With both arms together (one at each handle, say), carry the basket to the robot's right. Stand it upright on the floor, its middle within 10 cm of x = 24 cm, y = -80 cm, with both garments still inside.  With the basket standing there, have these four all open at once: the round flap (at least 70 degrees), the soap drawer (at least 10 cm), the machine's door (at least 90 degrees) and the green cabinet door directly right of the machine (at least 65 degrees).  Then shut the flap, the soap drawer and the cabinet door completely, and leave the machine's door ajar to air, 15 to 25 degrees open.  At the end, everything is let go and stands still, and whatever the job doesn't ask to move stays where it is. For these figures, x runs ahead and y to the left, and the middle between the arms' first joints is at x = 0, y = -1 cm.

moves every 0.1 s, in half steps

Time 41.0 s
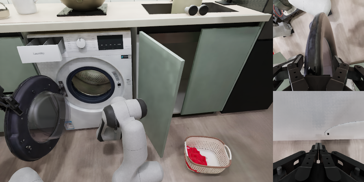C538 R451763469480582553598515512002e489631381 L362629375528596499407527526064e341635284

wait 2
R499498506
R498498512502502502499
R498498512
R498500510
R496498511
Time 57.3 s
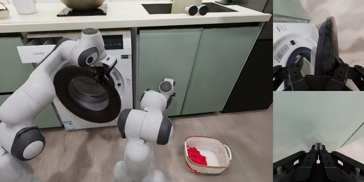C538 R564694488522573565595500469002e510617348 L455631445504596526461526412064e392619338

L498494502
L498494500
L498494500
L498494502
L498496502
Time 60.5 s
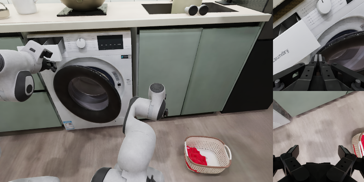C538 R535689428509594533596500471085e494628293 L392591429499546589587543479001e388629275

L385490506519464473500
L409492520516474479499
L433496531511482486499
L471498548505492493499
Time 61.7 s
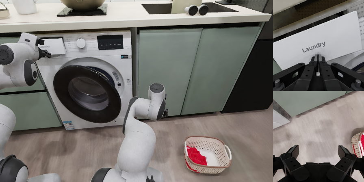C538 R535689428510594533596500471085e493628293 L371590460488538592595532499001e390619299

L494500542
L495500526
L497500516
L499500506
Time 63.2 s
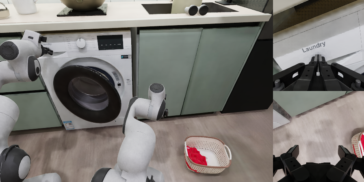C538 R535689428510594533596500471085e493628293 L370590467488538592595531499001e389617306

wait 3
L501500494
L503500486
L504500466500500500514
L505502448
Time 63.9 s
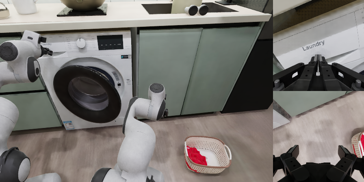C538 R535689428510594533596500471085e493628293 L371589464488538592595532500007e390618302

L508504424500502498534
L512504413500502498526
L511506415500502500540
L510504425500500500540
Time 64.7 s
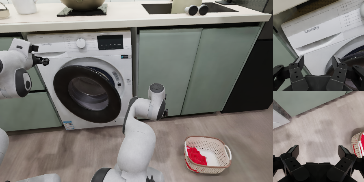C538 R535689428510594533596500471085e493628293 L374589440488537592595532499065e393626282

L502502490500500500524
L501502496500500498516
L500502500500500498508
hold
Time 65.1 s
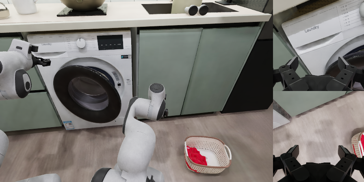C538 R535689428510594533596500471085e493628293 L374590439488537592595531500085e394626281

hold
hold
hold
hold
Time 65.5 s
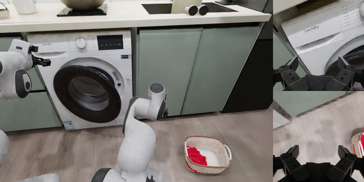C538 R535689428510594533596500471085e493628293 L374590439488537592595531500085e394626281

hold
hold
hold
hold
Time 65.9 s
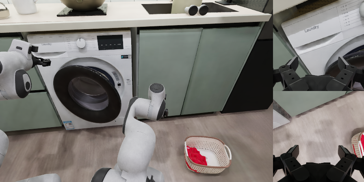C538 R535689428510594533596500471085e493628293 L374590439488537592595531499085e394626281

hold
hold
hold
hold
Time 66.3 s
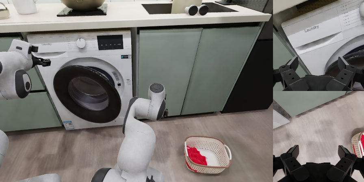C538 R535689428510594533596500471085e493628293 L374590439488537592595531500085e394626281

done
